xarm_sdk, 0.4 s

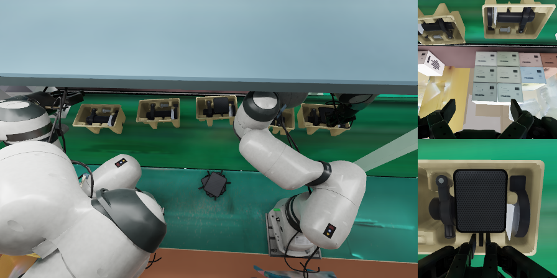R 418 -563 100, 0 0 -100, -5 -100 0, 20. L 344 536 384, 84 -2 -55, 1 100 -2, 89. Camera -107 -3 919, 46 4 -89, 5 -100 -2
right.set_servo_cartesian([418.2, -562.6, 99.6, 179.9, 0.3, -3.1])
right.set_gripper_position(187)
left.set_servo_cartesian([344.4, 536.4, 384.5, -177.4, 56.7, -178.5])
left.set_gripper_position(846)

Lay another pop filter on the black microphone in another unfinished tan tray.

right.set_servo_cartesian([418.2, -562.9, 111.7, 179.9, 0.2, -3.1])
